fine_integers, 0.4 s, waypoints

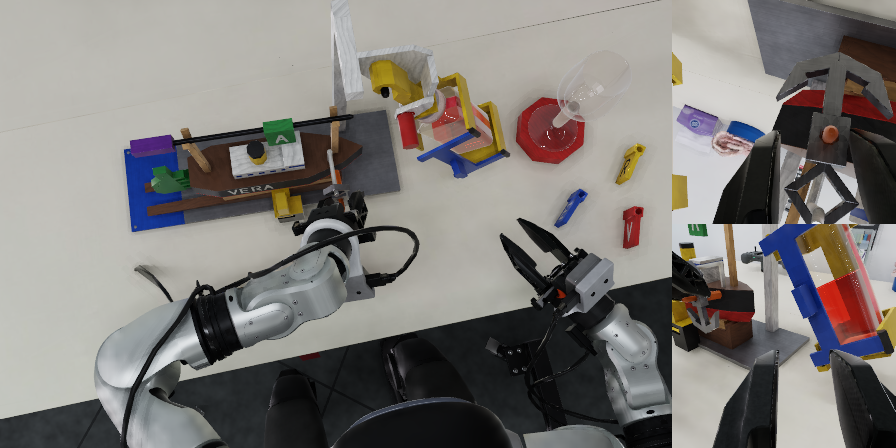R 228 -194 129, 85 52 1, 52 -85 1, 22. L 312 -4 108, 63 -29 -72, 3 94 -34, 30. Camera 142 39 844, 19 -4 -98, -19 -98 0
22811,-19365,12941,-19020,-5420,-19212,2172,31235,-382,10776,-1122,24154,-4428,3038

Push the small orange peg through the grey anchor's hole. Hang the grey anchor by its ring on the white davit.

22819,-19354,12949,-19029,-5423,-19203,2300,29586,-166,11322,-1118,24154,-4446,3126
